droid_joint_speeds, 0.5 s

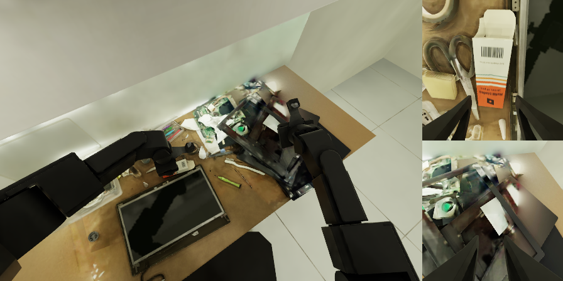R joints -3 10 5 -91 -1 8 44, 575 -222 169, 75 5 -66, 21 -96 17, 31. L joints 27 -27 -55 70 27 -33 -67, 480 183 50, -1 1 -100, -93 -36 0, 54. Torso joints 0. Base. Camera 217 26 694, 50 0 -86, 0 -100 0

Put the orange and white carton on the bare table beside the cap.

[0.00, 0.00, 0.00, 0.00, 0.00, 0.00, 0.00, 0.68, 0.03, 0.00, -0.04, -0.04, -0.06, -0.08, 0.11, 0.44, 0.000, 0.000, 0.000, 0.000]
